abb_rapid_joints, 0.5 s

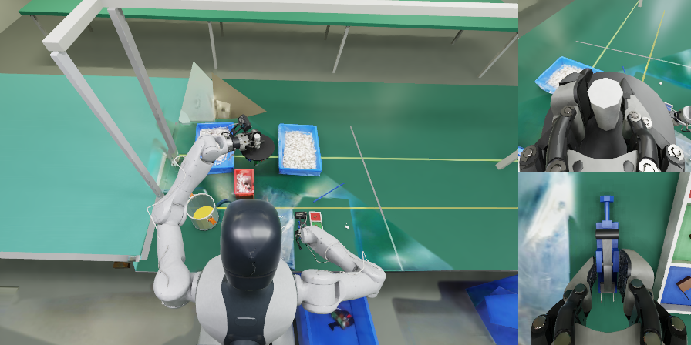R joints -58 -26 30 -105 -20 34 37, 380 -302 20, 41 3 -91, 9 -100 0, 24. L joints 0 -70 -42 -65 10 -27 -44, 608 -36 593, 41 -89 -21, -91 -42 0, 27. Camera -108 -20 1408, 55 -1 -84, 2 -100 2
T_ROB_R: MoveAbsJ [-58.1,-26.2,29.6,-105.1,-19.7,34.2,37.3], vmax, fine, tool0;
T_ROB_R: g_MoveTo 24.3;
T_ROB_L: MoveAbsJ [-0.2,-69.8,-42.3,-65.4,10.4,-26.5,-44.4], vmax, fine, tool0;
T_ROB_L: g_MoveTo 26.5;

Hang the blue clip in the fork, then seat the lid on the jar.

T_ROB_R: MoveAbsJ [-58.9,-17.4,34.8,-120.3,-15.5,35.5,31.2], vmax, fine, tool0;
T_ROB_R: g_MoveTo 0.0;
T_ROB_L: g_MoveTo 0.0;
